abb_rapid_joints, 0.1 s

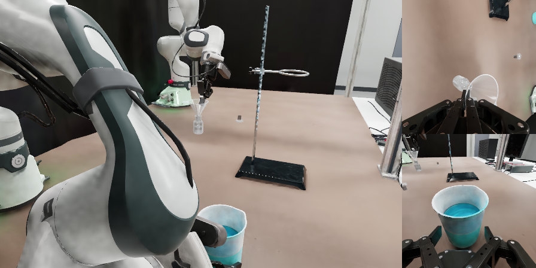R joints -19 44 -4 -105 67 108 -149, 595 -552 41, 17 85 -50, 98 -20 0, 88. L joints -53 -6 1 -155 -72 160 21, 284 162 135, -1 -51 -86, -9 -85 51, 3. Camera 712 -914 430, -35 87 -36, 93 37 0
T_ROB_R: MoveAbsJ [-19.0,43.6,-4.1,-104.5,66.8,107.7,-149.2], vmax, fine, tool0;
T_ROB_R: g_MoveTo 88.4;
T_ROB_L: MoveAbsJ [-53.3,-5.7,1.5,-155.1,-72.0,160.2,20.7], vmax, fine, tool0;
T_ROB_L: g_MoveTo 2.8;

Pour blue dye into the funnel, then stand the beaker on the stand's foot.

T_ROB_R: MoveAbsJ [-17.6,41.7,-3.0,-107.0,68.4,109.7,-148.8], vmax, fine, tool0;
T_ROB_L: MoveAbsJ [-53.3,-5.8,1.4,-155.2,-71.9,160.3,20.6], vmax, fine, tool0;
T_ROB_L: g_MoveTo 0.0;
